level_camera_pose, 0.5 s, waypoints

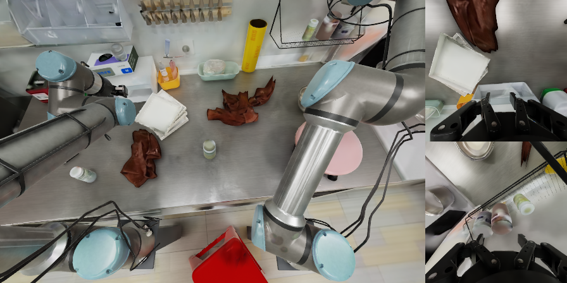R 555 414 840, 28 84 46, -87 2 49, 87. L -408 573 493, -4 89 46, -100 -1 -8, 52. Camera 746, 0 90 43, 100 0 0
R639603460528584546413502549087 L398643373496589546400499492052

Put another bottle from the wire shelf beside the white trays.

R639603460528584546413502549088 L344642366478587544410500455052
